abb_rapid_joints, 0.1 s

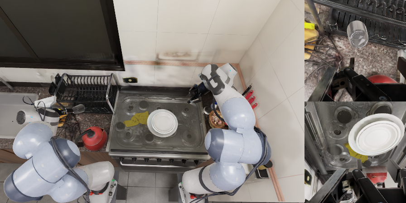R joints 5 0 -14 -117 32 103 -111, 510 -258 322, -10 54 -84, -99 -3 10, 48. L joints 16 -15 26 -148 -42 147 -119, 412 579 246, 54 -15 -83, 17 -95 28, 74. Camera -95 -1 1251, 53 -1 -85, 3 -100 3
T_ROB_R: MoveAbsJ [4.9,0.2,-14.5,-117.0,32.2,102.6,-110.9], vmax, fine, tool0;
T_ROB_R: g_MoveTo 48.3;
T_ROB_L: MoveAbsJ [16.1,-14.5,25.9,-148.1,-42.1,146.5,-118.7], vmax, fine, tool0;
T_ROB_L: g_MoveTo 73.9;

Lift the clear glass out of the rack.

T_ROB_L: MoveAbsJ [13.8,-5.1,26.2,-144.6,-54.7,151.1,-116.4], vmax, fine, tool0;
